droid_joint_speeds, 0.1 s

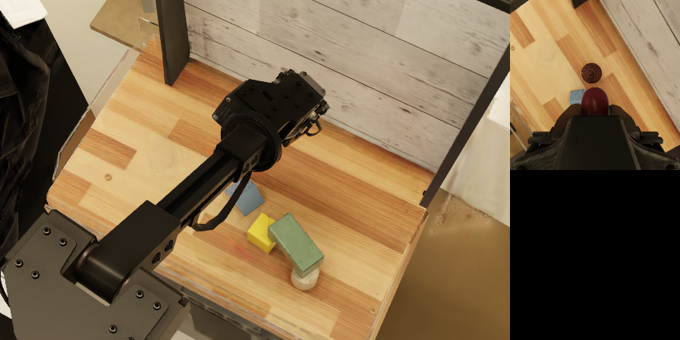R joints -6 6 24 16 56 -72, 309 5 112, 11 20 -97, 84 -54 -2, 29. Camera 6 -139 864, 33 17 -93, 47 -88 0

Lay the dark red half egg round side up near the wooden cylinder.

[-0.91, 0.40, -0.38, -0.06, 0.55, -2.02, 0.65]
